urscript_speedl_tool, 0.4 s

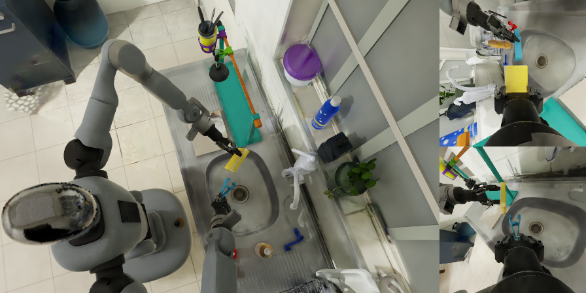R 7 1335 182, 3 76 65, 71 44 -55, 19. L 79 1297 345, 71 48 -51, -36 87 33, 72. Camera 1444, 0 96 29, 100 0 0

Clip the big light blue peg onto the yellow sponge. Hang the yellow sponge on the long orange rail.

speedl(in_tool([0.006, -0.058, -0.024, 0.16, 0.00, 0.05]), a=5) # right
rq_move(255) # right
speedl(in_tool([0.006, 0.000, 0.002, -0.01, 0.01, 0.01]), a=5) # left
rq_move(178) # left
